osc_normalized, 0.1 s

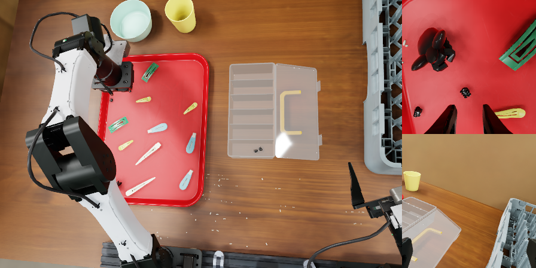R 237 -194 206, 94 34 -2, 34 -92 22, 94. L 439 380 48, 5 1 -100, 4 -100 -1, 23. Camera 149 3 869, 19 19 -96, 5 -98 -18

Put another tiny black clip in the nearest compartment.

[0.000, 0.000, 0.000, 0.000, 0.000, 0.000, -1.00, -0.002, 0.002, -0.003, 0.000, 0.000, 0.000, 0.49]
